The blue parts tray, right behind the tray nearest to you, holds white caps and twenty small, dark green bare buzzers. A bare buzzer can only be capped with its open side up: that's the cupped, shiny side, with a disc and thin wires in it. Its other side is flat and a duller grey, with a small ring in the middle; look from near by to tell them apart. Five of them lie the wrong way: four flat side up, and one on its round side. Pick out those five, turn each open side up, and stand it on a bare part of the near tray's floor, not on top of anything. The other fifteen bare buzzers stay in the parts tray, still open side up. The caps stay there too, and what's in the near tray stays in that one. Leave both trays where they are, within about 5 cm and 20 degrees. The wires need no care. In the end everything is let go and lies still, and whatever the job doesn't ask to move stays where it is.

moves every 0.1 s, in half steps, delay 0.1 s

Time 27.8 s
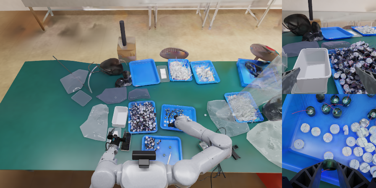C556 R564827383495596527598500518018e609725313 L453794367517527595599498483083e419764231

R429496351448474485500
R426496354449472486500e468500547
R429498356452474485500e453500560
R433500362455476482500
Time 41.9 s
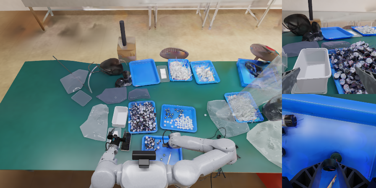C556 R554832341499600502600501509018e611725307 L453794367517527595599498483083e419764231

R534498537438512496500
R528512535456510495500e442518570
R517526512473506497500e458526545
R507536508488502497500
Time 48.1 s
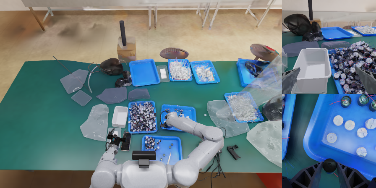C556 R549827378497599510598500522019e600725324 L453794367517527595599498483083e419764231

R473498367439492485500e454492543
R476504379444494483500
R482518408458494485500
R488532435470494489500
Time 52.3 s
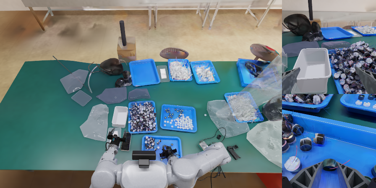C556 R542837344479562576596500527018e609740305 L453794367517527595599498483083e419764231

R501478503474500495504
R504482502457502487500
R501476513445502486500
R495480515433500483500
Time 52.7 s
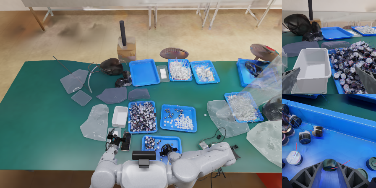C556 R544836341485582555597500526018e612733305 L453794367517527595599498483083e419764231

R495476526429498481500
R494480528428496480500
R497484527428496479500
R495488526430496479500
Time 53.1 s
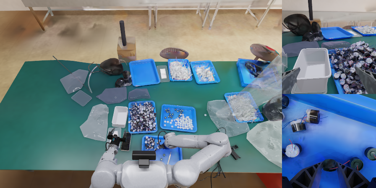C556 R545835340499600501597501525018e606725317 L453794367517527595599498483083e419764231

R493498525444496483500e413508586
R495508522456496485500e416518569
R495520506473498492500
R499524506489498495500
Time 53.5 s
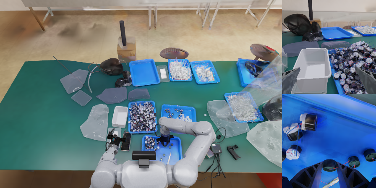C556 R544834343509592462597501526018e590726333 L453794367517527595599498483083e419764231

R502520496
R499514497
R499508497
Re493492506
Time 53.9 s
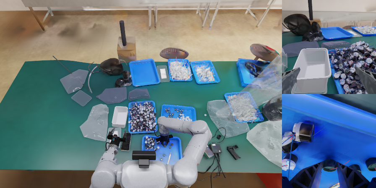C556 R544838343511591459597500526018e586728335 L453794367517527595599498483083e419764231

Re496490505
hold
hold
hold
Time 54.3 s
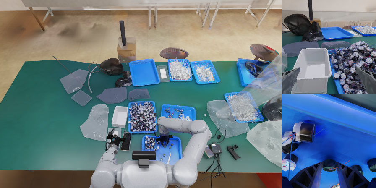C556 R544838343511590459597500526018e585728335 L453794367517527595599498483083e419764231

R500498500500500500540
R500498500500500500540
R500496500500500500536
R501494498500500500516
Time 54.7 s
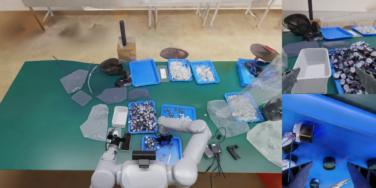C556 R544838343511591459597500526054e586727335 L453794367517527595599498483083e419764231

R500474500502500501505
R500456500e506456501
R501436503514500504500e530438483
R502424505528500506500
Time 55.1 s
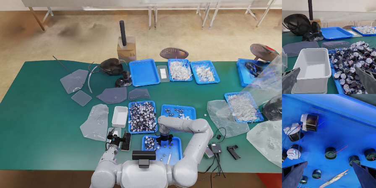C556 R544832343510591461596500526065e588722334 L453794367517527595599498483083e419764231

R501418503539500511500
R499418502548500515500
R498428499549500518500
R498438495545502516500
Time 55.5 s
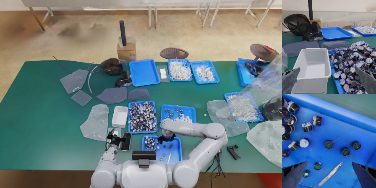C556 R544817344504599490596499528065e602713322 L453794367517527595599498483083e419764231

R499462493534504513500
R499482493522502510500
R500494496511502505500
R500498496
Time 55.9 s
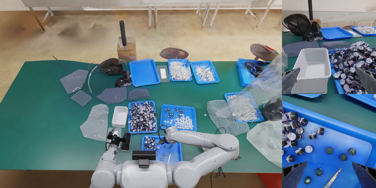C556 R544810344497599513596500527065e612713308 L453794367517527595599498483083e419764231

hold
hold
hold
hold
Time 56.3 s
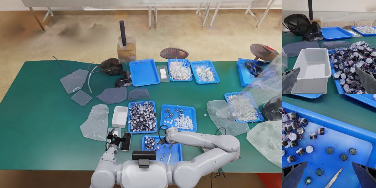C556 R544810344496599514597500526065e612714306 L453794367517527595599498483083e419764231

hold
hold
hold
hold
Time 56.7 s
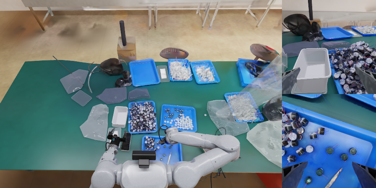C556 R544810344496599514597500526065e612714306 L453794367517527595599498483083e419764231

hold
hold
hold
hold
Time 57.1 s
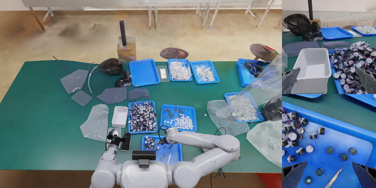C556 R544810344496599514597500526065e612714306 L453794367517527595599498483083e419764231

hold
hold
hold
hold
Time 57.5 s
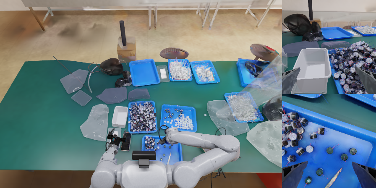C556 R544810344496599514597500526065e612714306 L453794367517527595599498483083e419764231

done
